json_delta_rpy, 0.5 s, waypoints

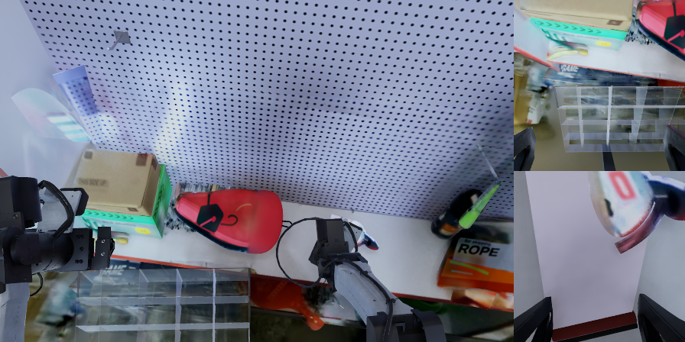R 361 -265 44, 45 -31 -84, -52 -85 3, 68. L 278 276 307, 46 -1 -89, 2 -100 2, 98. Camera 17 -12 886, 60 -5 -80, -3 -100 4

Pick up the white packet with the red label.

{"right": {"position": {"x": 3.0, "y": -4.0, "z": 11.8}, "rotation": {"roll": -1.9, "pitch": -1.9, "yaw": -0.5}, "grip": 0.64}}
